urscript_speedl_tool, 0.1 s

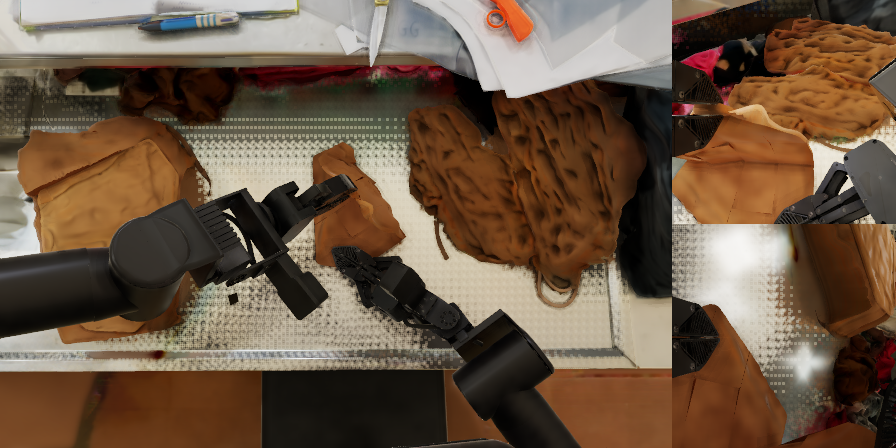R 8 941 119, -68 52 51, 60 0 80, 0. L 14 787 201, 62 64 45, -52 77 -37, 9. Camera 962, 0 98 18, 100 0 0

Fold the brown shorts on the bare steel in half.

speedl(in_tool([-0.003, 0.000, 0.002, 0.00, 0.00, 0.00]), a=5) # right
rq_move(255) # right
speedl(in_tool([-0.003, 0.003, 0.034, -0.09, 0.03, -0.03]), a=5) # left
rq_move(255) # left
